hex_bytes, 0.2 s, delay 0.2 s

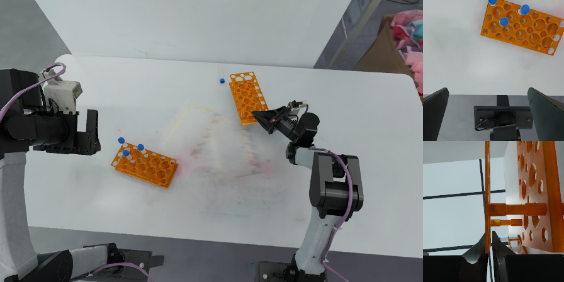R 167 726 465, -67 7 74, 1 100 -8, 4. L -325 532 248, 1 88 48, 100 3 -8, 87. Camera 854, 1 90 44, 100 -1 0

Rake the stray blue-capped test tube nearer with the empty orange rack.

7FC7F09078067FA7F9FFF800800800800800800000
